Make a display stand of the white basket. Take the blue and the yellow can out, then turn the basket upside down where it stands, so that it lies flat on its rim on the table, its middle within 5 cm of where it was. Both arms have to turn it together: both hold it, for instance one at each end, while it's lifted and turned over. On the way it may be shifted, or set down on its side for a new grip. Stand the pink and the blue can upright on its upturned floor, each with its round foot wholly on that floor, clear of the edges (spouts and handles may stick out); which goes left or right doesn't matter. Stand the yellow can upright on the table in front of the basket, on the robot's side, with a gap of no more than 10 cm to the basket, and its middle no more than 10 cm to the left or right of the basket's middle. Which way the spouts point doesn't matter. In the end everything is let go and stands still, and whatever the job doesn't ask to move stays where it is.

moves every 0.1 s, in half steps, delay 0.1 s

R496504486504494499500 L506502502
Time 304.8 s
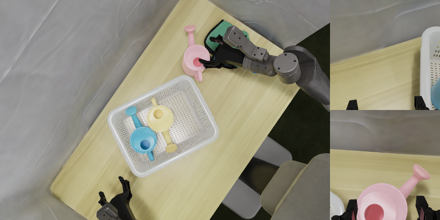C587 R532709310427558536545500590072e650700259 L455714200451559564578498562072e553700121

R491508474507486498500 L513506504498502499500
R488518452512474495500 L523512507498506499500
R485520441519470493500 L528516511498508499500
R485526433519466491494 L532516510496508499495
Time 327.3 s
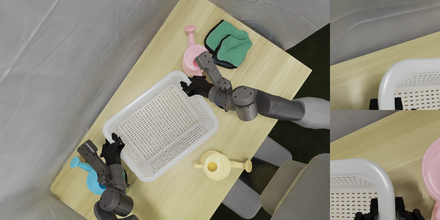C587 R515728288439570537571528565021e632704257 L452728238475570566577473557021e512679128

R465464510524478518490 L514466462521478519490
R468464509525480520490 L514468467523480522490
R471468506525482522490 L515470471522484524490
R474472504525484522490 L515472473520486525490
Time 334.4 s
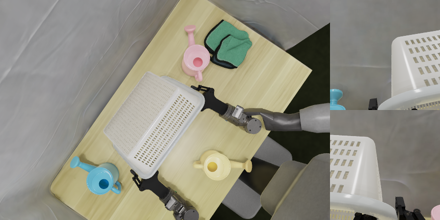C587 R520723279415475545549490587022e646702255 L473724212429475566566509575022e558696112

R525550479485510487500 L528548484493490483500
R523550480485508489500 L526546485495492484505e537500497
R525562479479510487500 L529558482494492477500
R520552481485508487505 L524550484495494482500
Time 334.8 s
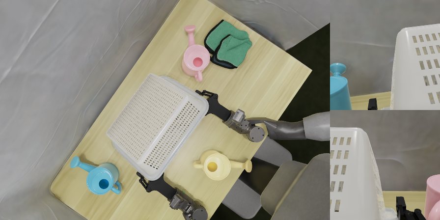C587 R525732276417487554555496584024e649702249 L478733209422487561561504579024e563696112

R514540481490504491500 L518538489496496486500
R514540483488504490500 L518540489496496486500
R511532485490502493515 L515532492495496488515
R504516489497500497515 L509518497495498494515
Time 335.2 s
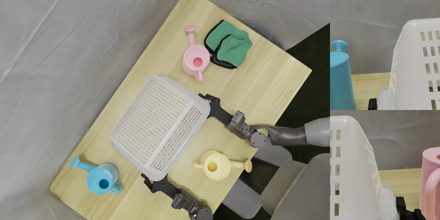C587 R528740274419496558558500581025e650702245 L481740206419496558558500581025e567696111

R498502493500500500511 L504500499500500500511
R499502496
R499502496
R499502496
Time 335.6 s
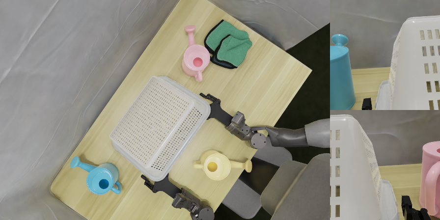C587 R529741273419497558558500581037e650702245 L481741206418497558558500582038e567696111

R499500496
R501510496496500492500 L504510499496500492500
R506518495491500487500 L508518496491500487500
R511530491484498478500 L511528493485502481500
R516540490479498473500 L513538491479502473500
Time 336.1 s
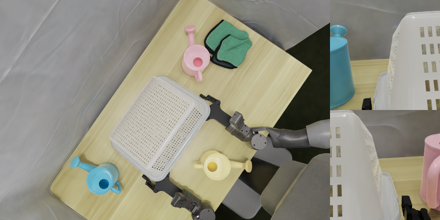C587 R529744272419506558558500581037e652702244 L482744206418506557557499582038e568695109

R518540491481500473500 L516538490479502473500
R518540491481500473500 L516536490482502476500
R521540488486496479500 L517538486487504481500
R523538488491494487500 L519538485490504486500
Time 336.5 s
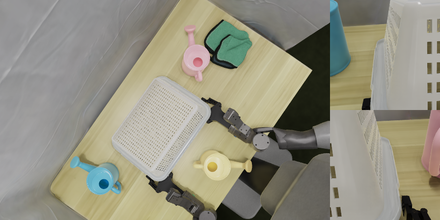C587 R532753269422530555557500582037e657700244 L486753204423529556559499581038e567691105

R533530483494494492500 L528528477492506491500e515488486
R541518477497494495500 L535514473497506497500e519480479
R545510470499494497500 L539506468498504499500
R541504469 L538502472498506499500
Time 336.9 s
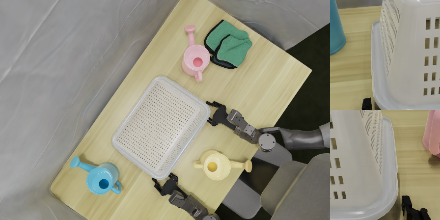C587 R538758266421535550554500584037e661698245 L492758199426536558562500579038e569688101

R527502479498496499500 L526500483
R522502484 L519500485500504500500
R521500486500496500500 L519498485
R522500484 L517500484500504500500
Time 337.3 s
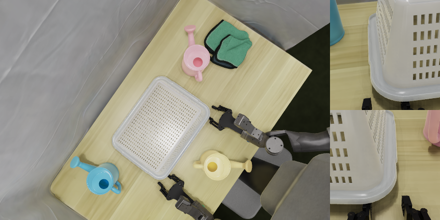C587 R544758262420536548552500586037e665696245 L497758196428536560564499577038e570685098

R518500489 L514500488
R513500491 L509500490
R513500491500498500500 L511500493
R513500491 L509498492499502502500
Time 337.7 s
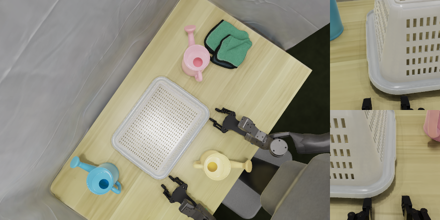C587 R547758259419536547551500586037e668694245 L500758193429536561565499576038e571682096

R514502490500496500500 L511500491
R513500491 L511500491
R508502494 L506500494
R503500497
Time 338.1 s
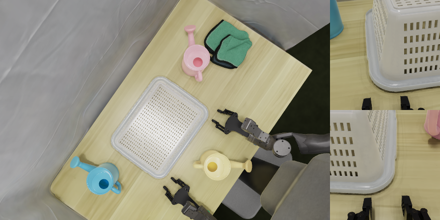C587 R549758258418535546549500587037e669693246 L502758192430536561566500575038e572681095

hold
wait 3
R496484511500506500500 L485488493
R490466524500512500500 L471478487501500503500
R482448538501516503500 L459470483503498503500
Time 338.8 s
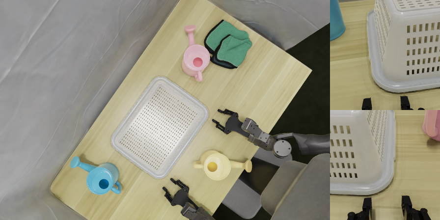C587 R548756259420536548551500586037e670693245 L501757191429535561566500575038e571680094

R481442542501518503500 L456466480503496503500
R478438544501520504500 L452462479503498505500
R485462527501512504500 L473478487
R485462527501512503506 L473478487501498503507
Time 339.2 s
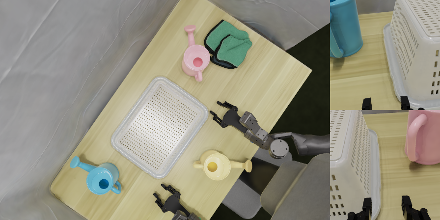C587 R545745266425534557560500580037e668694243 L492750187428532561564500577038e567677091

R484452537502516501506 L464472482503496503507
R476434545501518504500 L452462479503496505505
R485458529501512504500 L471478487
R481464540498518499500 L460472486503498503500
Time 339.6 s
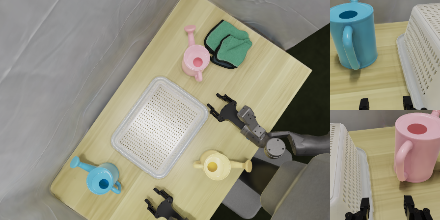C587 R542736273431533564568500573043e665696240 L485745184425530560562500578044e564674089

R473458559495530494500 L440460477505496506500
R471472552490528497500 L431458485504496508505
R480504530489518496500 L447476496503498505505
R492520520490512493500 L458484502503498505500e501518511
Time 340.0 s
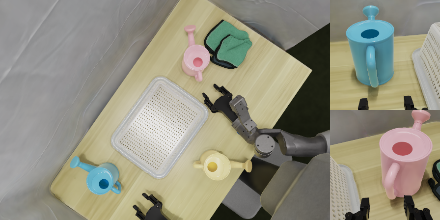C587 R538732281443538573579500562043e656700236 L474738181423526559560499580047e561672088

R492518519492510493500 L464488501e503518511
R493512515493508496500e474510509 L471490499503496503500
R495514511495506496500e481508515 L476494503
R494512506497504497500 L483500507
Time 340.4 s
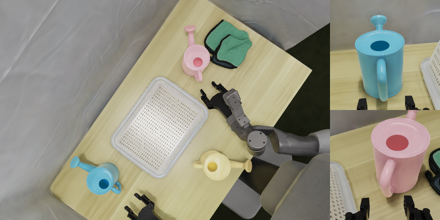C587 R537735284450545574583500556043e651701234 L468736181422523558559500580049e561675090

R497514503495504496500 L487502509501498503500
R498512506495504496500 L487502509
R498512506 L487502509
R498514506496504499500e490504512 L487502509
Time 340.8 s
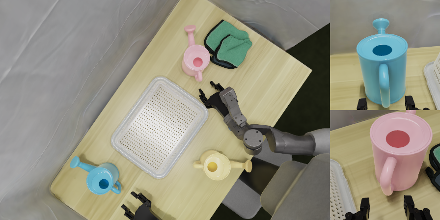C587 R536738284452548573584500555043e649702235 L465736182421522557559500581049e560677092

R498510506e491504514 L490504505
R497502503 L495502503
hold
hold
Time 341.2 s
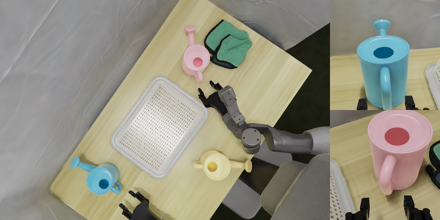C587 R536739285453549573585500553043e647703236 L464736183421521557558500581049e559678093

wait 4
R491508514 L486504510
R484516526 L473508519
R489510524 L479502514
R490508520 L484502512
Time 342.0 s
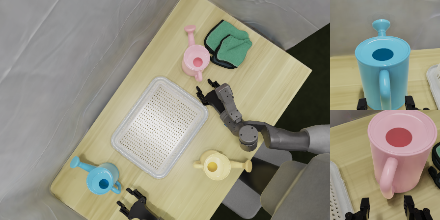C587 R534741288454550573585500553043e645703237 L461737185421522557559500581049e558681094

R488512519 L481504513
R489512522 L481504513
R491508516e487504523 L484502512
R491506514e489502524 L487504509
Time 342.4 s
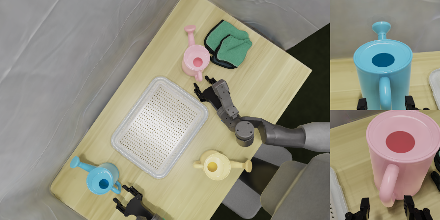C587 R532744291454550573585500553043e643704239 L457738188421522557558500581049e556683097

R490504512 L487502507
R493506510 L489502507
R493506510 L489502507
R494506513 L489502507
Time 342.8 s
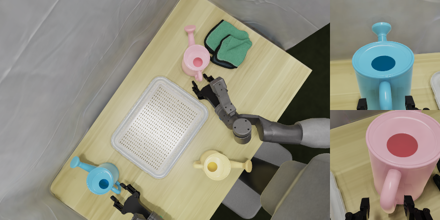C587 R531745293454550573585500553043e642704242 L455738189421522557558500581049e555685098

R496502507500502500460 L494502505502500501460
R499500504500502500460 L497500501502500501460
R499500502500500500470e497500510 L501500498500500500463
R499500502498500499486e499500510 L500500500500500500482
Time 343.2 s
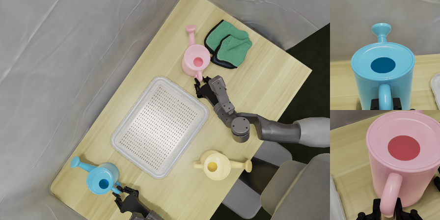C587 R530745294454550574585500553015e641704243 L454739190421521557559499581016e554685099

R500500500498500499486 L500500500500500500486
R501502498500500500486 L498500499499500502486
L498500499499500502486
L500500500
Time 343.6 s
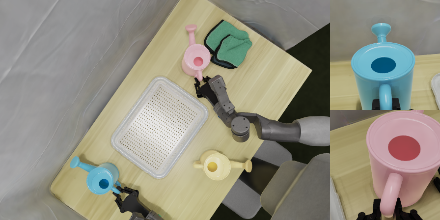C587 R530745294454550574585500553014e641704244 L454739190421521557559500581015e554685099

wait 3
R499486497 L502486501
R497470495500498500490 L506472500
R496444492500494500490 L510448501
R496426492502494501490 L513434500
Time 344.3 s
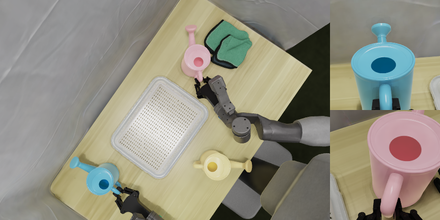C587 R530742293453551572584500554014e641704244 L455735190421521557558500581015e554683098

R494404492501494503490 L516416503500502500490
R493392489501492503490 L520406504
R488392477501484504490 L529402513501506503490
R482398463501478504490 L536406519501506503490e516466476
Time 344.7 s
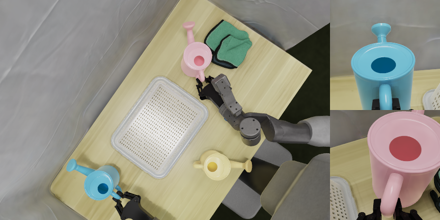C587 R529725290449551569580499560014e642704244 L459719191421521558559500581015e554676091

R479430454503474503490e504500493 L545434531500506500490e518486489
R477458451503474503490e509498497 L550456543500508500490
R485482454499478502490 L545474539500508500490
R484486455499478502490 L545486543500506500490
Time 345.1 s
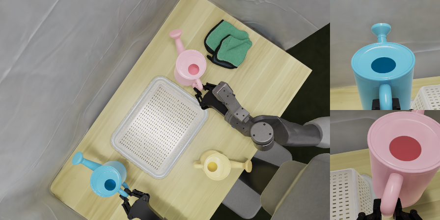C587 R525714280437550559568500573014e643704244 L467707197424521561563500578015e556673089

R483490453502476501490 L550496549500506500490
R482492457502478501490 L549496551503508499490
R482490457501478503490 L548494548503508499490
R481488452501476503490 L551494551502508501490
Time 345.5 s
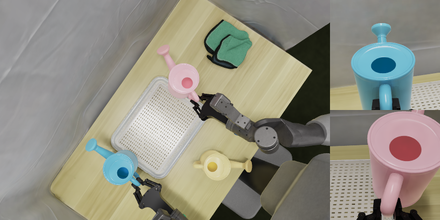C587 R521713270428551547555500584014e645703248 L477706206427521565566500575015e556676091

R482490457502476501490 L547494550502506501490e512532523
R479492454501476503490 L547498550501506498490e515536526
R479494452501478503490 L546500548503506499490
R483494455501480503490 L543500543502506501490
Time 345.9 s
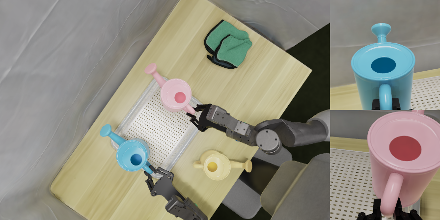C587 R517713259421551533539500592014e645703253 L486706216430521568569500572015e558682095

R487496473502488501490 L527500527
R489504482502494501490 L519508520
R489510480 L516512517
R489508480501496503490 L516516515
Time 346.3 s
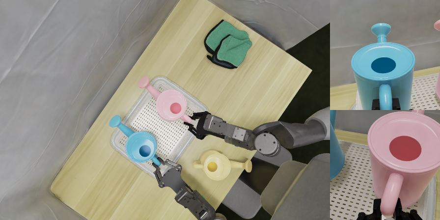C587 R515714253418551527531500595014e644702255 L492706221431521569571500571015e559685098

R490506484 L513512512
R493500496 L506506506
R496502499 L501508503
R496502501 L501508503
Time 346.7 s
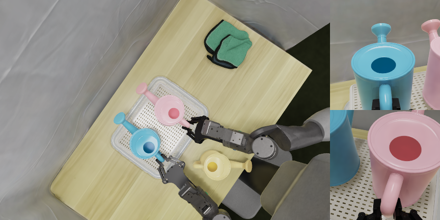C587 R514717250418551525529500596014e644703255 L494709223431521569571500571015e560687100

R496506501 L501512503
R497506501 L501510503
R497506501 L501510503
R499508502 L501508503
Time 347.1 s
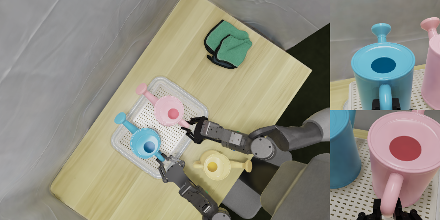C587 R514718249417550526530500595014e644703255 L495712224431521569571500571015e561688101

R499508502
R501506503
R501506503
R501506503
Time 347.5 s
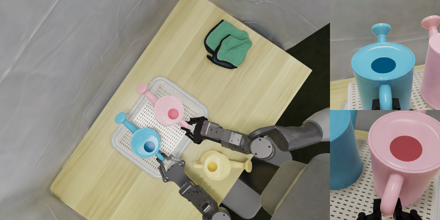C587 R513719249417549526530501595014e644703255 L495712224431521569571500571015e561688101

R501506503
R501506503
R501504503
R501504503
R501504503
R501504503
R501504503
R501504503
R501504503
R501504503501500498532 L501502498500502500532
R501504503501500498532 L501502498500502500532
R501498504500500500526 L497498497500500500525
R499494504499500502507 L498494499502500501507
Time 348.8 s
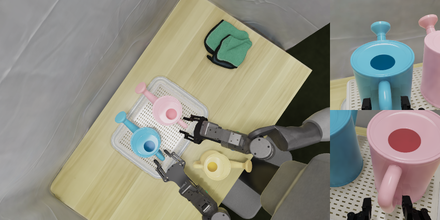C587 R514720249418551525529500596041e644702255 L495713224432521570571500570041e561688101

R497494501 L498494499
R498496499
R498496499
R512496495501496504500 L511500491501500503500
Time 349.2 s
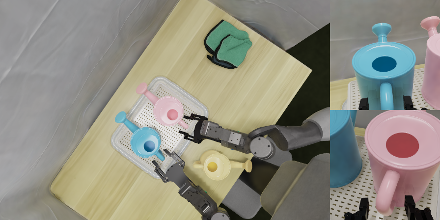C587 R514720249417550525529500596045e644702256 L495713224431521570571500570045e561688101

R526496491502492507500 L520500481505500504500
R538504487503490505500 L527504475505500504500
R536504486503490505500 L527504473503500503500
R533504487503490505500 L526506477503500503500
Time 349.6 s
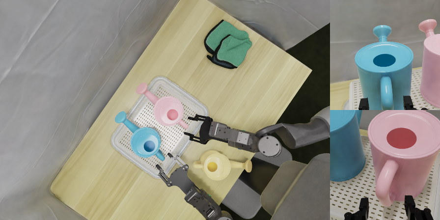C587 R518719248414546522525500597045e651700260 L498712220431516570571500570045e563684097

R526504489501492504500 L520504483
R522504490501494503500 L515506486501500503500
R518504491501494503500 L512502487
R515504492 L512506489
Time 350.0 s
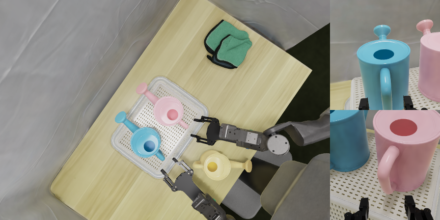C587 R523719246411543518520500598045e657696264 L502712217430513571571500570045e564681094

R514504494501496503500 L511504491502500501500
R515502492 L511500491
R517504493502496501500 L512504489501500503500
R510502495 L506502494
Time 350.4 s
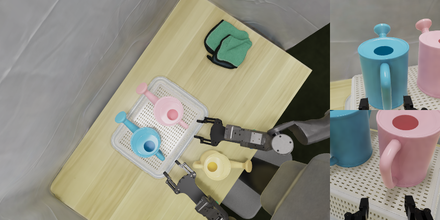C587 R526719246410541516518500598045e660694266 L504712215430511571571500570045e565679093

R503502497 L503506497
hold
hold
hold
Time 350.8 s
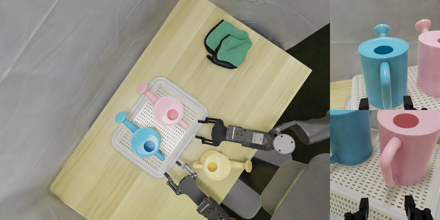C587 R526719245410541516517499599045e660694267 L504712214430510571571500570045e566679093

hold
hold
hold
hold
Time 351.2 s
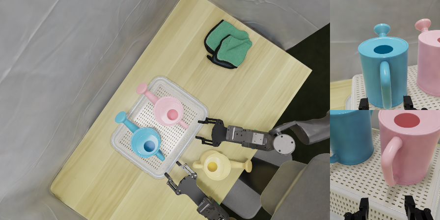C587 R526719245410541515517500599045e660694267 L504712214430510571571500570045e566679093

hold
hold
hold
hold
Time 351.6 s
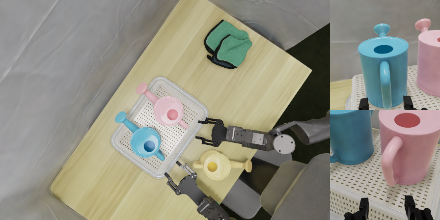C587 R526719245410541515517499599045e660694267 L504712214430510571571500570045e566679093

hold
hold
hold
hold
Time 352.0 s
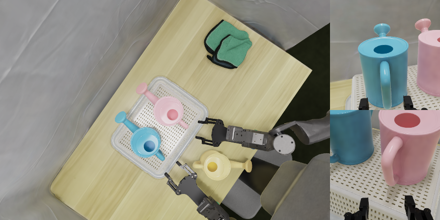C587 R526719245410541515517499599045e660694267 L504712214430510571571500570045e566679093

done
